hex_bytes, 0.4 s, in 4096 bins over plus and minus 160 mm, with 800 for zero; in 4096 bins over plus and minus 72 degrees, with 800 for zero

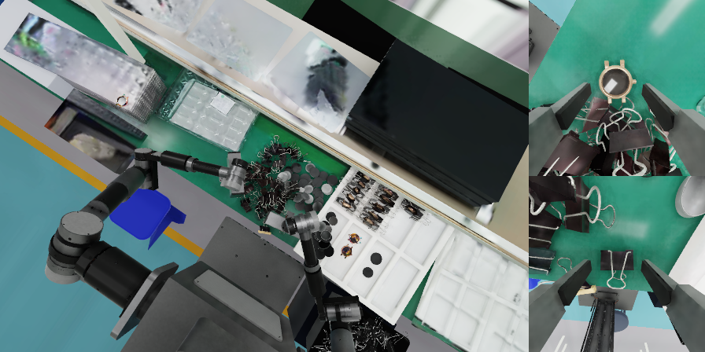R 63 1156 1, -1 100 1, 91 1 -41, 55. L -141 1161 178, -20 98 -3, -11 1 99, 55. Camera 1190, -1 99 17, 100 1 0

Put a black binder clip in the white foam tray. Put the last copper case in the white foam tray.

7FD8098C98007FF80051881080D8C07FD8037FB518
